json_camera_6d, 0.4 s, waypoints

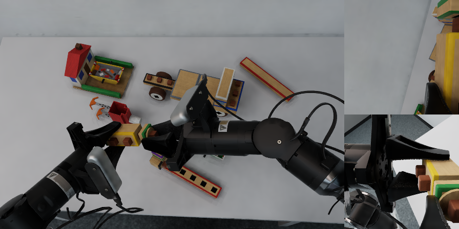R -35 41 566, -89 3 46, 37 -58 73, 30. L -105 39 603, 57 -56 60, 28 82 50, 31. Camera 849, -6 -41 -91
{"right": {"position": [-0.035, 0.041, 0.566], "rotation": [-0.288, -0.816, -0.501, 0.366, -0.577, 0.730], "gripper": 0.030}, "left": {"position": [-0.105, 0.039, 0.603], "rotation": [0.771, 0.115, -0.626, 0.282, 0.820, 0.498], "gripper": 0.031}}

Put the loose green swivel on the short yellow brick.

{"right": {"position": [-0.034, 0.041, 0.568], "rotation": [-0.291, -0.818, -0.497, 0.369, -0.575, 0.730], "gripper": 0.000}, "left": {"position": [-0.106, 0.039, 0.603], "rotation": [0.774, 0.113, -0.624, 0.282, 0.819, 0.499], "gripper": 0.000}}
